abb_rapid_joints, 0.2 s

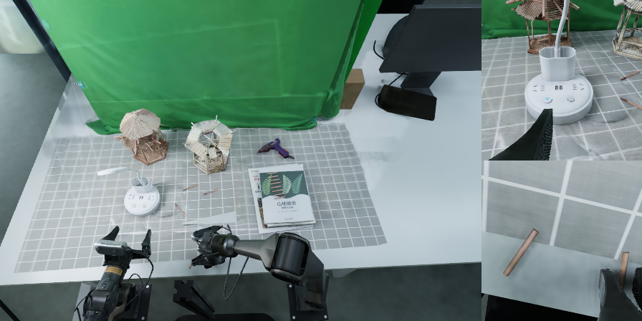R joints 71 111 -63 2 48 51, 111 20 13, 1 0 -100, 29 -96 0, 18. L joints -6 -1 0 -4 19 4, 176 277 140, 95 -10 -28, -11 -99 -1, 100. Camera -111 -49 1025, 54 -3 -84, -2 -100 2
T_ROB_R: MoveAbsJ [71.4,110.5,-62.6,2.3,47.6,51.0], vmax, fine, tool0;
T_ROB_R: g_MoveTo 17.7;
T_ROB_L: MoveAbsJ [-6.0,-0.6,0.4,-4.4,19.1,4.5], vmax, fine, tool0;
T_ROB_L: g_MoveTo 99.8;

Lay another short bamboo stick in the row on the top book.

T_ROB_R: g_MoveTo 0.0;
